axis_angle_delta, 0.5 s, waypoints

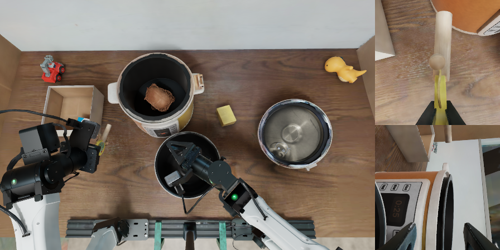R 266 54 232, 56 81 -18, 18 10 98, 41. L 260 282 234, 40 -12 -91, -25 -97 2, 8. Camera 156 0 858, 27 1 -96, 0 -100 -1

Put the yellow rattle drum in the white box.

right position: 2.5 -3.3 0.9; rotation: 0.52 0.77 -0.38 16.2; gripper: 4.7
left position: 4.9 8.0 -1.0; rotation: 0.67 0.28 0.68 9.4; gripper: 0.3
